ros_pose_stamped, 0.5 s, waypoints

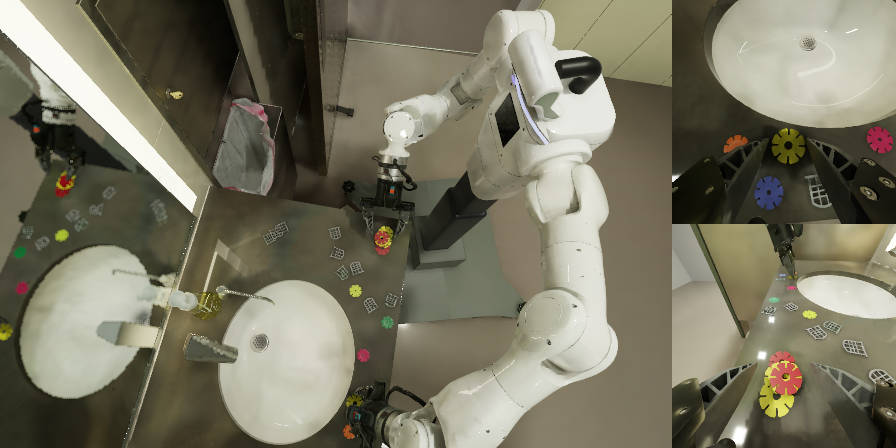R 318 144 45, 16 80 -57, 98 -20 0, 58. L 442 570 15, 39 -16 -91, -36 -93 2, 50. Camera 479 437 1071, -3 -31 -95, -100 10 0
right_pose: {position: {x: 0.3178, y: 0.1438, z: 0.0453}, orientation: {x: -0.685, y: -0.563, z: -0.358, w: 0.292}}
right_gripper: {position: 0.0583}
left_pose: {position: {x: 0.4418, y: 0.5695, z: 0.0154}, orientation: {x: 0.961, y: -0.175, z: 0.210, w: 0.048}}
left_gripper: {position: 0.0498}

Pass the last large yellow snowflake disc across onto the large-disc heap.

right_pose: {position: {x: 0.3179, y: 0.1438, z: 0.0452}, orientation: {x: -0.685, y: -0.562, z: -0.359, w: 0.292}}
left_pose: {position: {x: 0.4416, y: 0.5700, z: 0.0109}, orientation: {x: 0.961, y: -0.174, z: 0.211, w: 0.047}}
left_gripper: {position: 0.0500}
